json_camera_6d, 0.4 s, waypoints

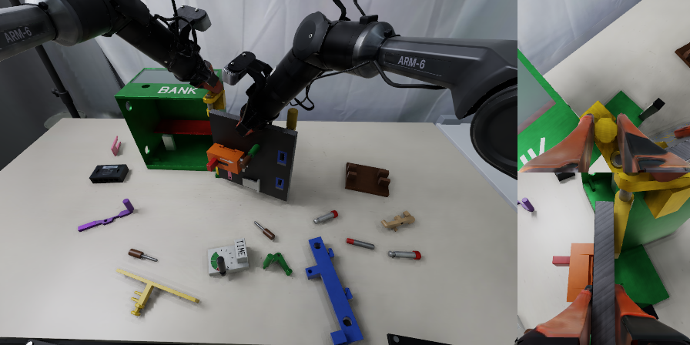R -31 -97 496, -54 39 75, 44 -63 64, 16. L -102 -195 517, 49 19 85, 68 52 -51, 18. Camera 481, 0 -72 -70
{"right": {"position": [-0.031, -0.097, 0.496], "rotation": [-0.724, -0.669, -0.169, 0.435, -0.633, 0.640], "gripper": 0.016}, "left": {"position": [-0.102, -0.195, 0.517], "rotation": [0.540, -0.832, -0.127, 0.682, 0.521, -0.514], "gripper": 0.018}}

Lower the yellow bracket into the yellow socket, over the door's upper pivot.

{"right": {"position": [-0.034, -0.097, 0.495], "rotation": [-0.723, -0.669, -0.175, 0.433, -0.635, 0.640], "gripper": 0.000}, "left": {"position": [-0.100, -0.183, 0.524], "rotation": [0.552, -0.828, -0.100, 0.674, 0.513, -0.531], "gripper": 0.034}}
